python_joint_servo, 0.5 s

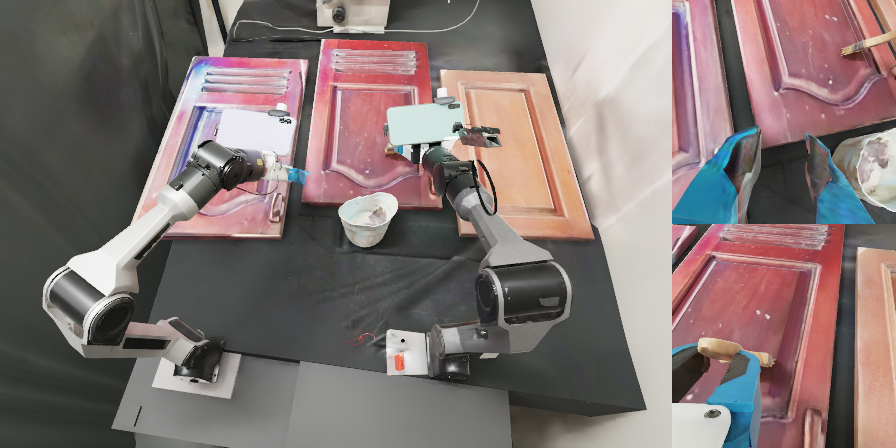R joints 10 82 -52 4 8 134, 472 -209 159, 82 6 -56, 9 -100 1, 25. L joints -28 81 -71 6 46 115, 373 52 168, 55 -34 -76, -30 -93 20, 29. Camera -160 -35 883, 48 0 -88, -1 -100 -1
right.servo_j([0.178, 1.425, -0.900, 0.063, 0.144, 2.339])
right.gripper.move(0.025)
left.servo_j([-0.491, 1.407, -1.237, 0.108, 0.797, 2.009])
left.gripper.move(0.029)

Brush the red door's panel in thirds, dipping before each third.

right.servo_j([0.188, 1.338, -0.815, 0.074, 0.178, 2.338])
right.gripper.move(0.000)
left.gripper.move(0.030)
